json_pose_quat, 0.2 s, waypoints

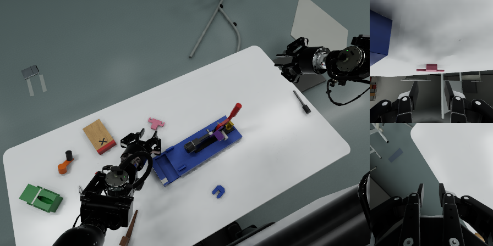R 484 -365 206, 70 5 -71, -63 51 -59, 29. L 514 117 47, 65 -56 -51, 65 76 -1, 45. Camera 136 167 847, 40 -20 -89, -45 -89 0
{"right": {"position": [0.484, -0.365, 0.206], "rotation": [0.341, -0.466, 0.799, -0.170], "gripper": 0.029}, "left": {"position": [0.514, 0.117, 0.047], "rotation": [0.461, 0.300, 0.817, -0.175], "gripper": 0.045}}

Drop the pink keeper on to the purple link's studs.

{"right": {"gripper": 0.030}, "left": {"position": [0.514, 0.118, 0.042], "rotation": [0.459, 0.301, 0.817, -0.175], "gripper": 0.046}}
